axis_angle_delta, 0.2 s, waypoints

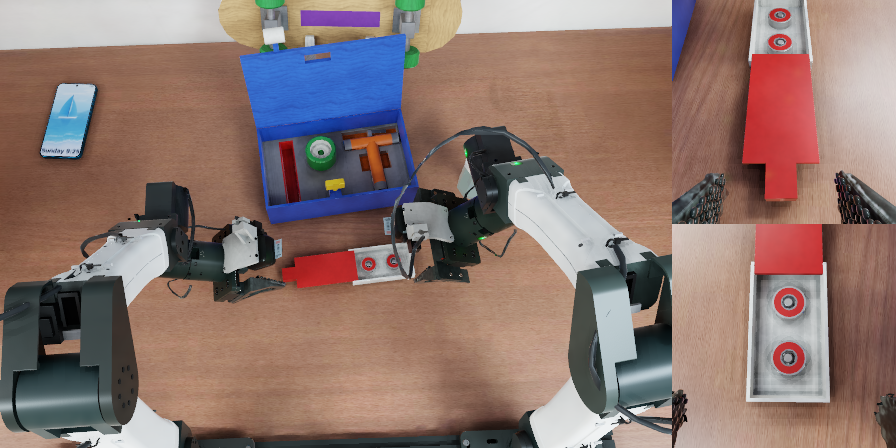R 300 -104 72, -5 57 -82, 100 8 0, 90. L 283 117 60, 6 -82 -58, -100 -8 1, 54. Camera 23 20 891, 37 0 -93, -3 -100 -1

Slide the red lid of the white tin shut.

right position: 0.0 0.5 -1.5; rotation: -0.52 -0.25 -0.82 0.4; gripper: 9.1
left position: 0.0 0.0 -1.0; rotation: 0.94 0.17 -0.30 1.0
